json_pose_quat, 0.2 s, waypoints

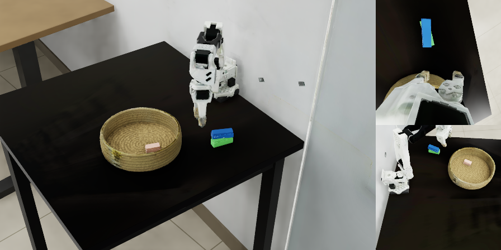R 208 152 96, 18 13 -98, 52 83 21, 39. Camera 909 871 854, -53 -58 -61, -74 68 0
{"arm": {"position": [0.208, 0.152, 0.096], "rotation": [0.068, 0.277, 0.954, 0.088], "gripper": 0.039}}

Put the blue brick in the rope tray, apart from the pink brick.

{"arm": {"position": [0.182, 0.163, 0.093], "rotation": [0.048, 0.280, 0.956, 0.074], "gripper": 0.041}}
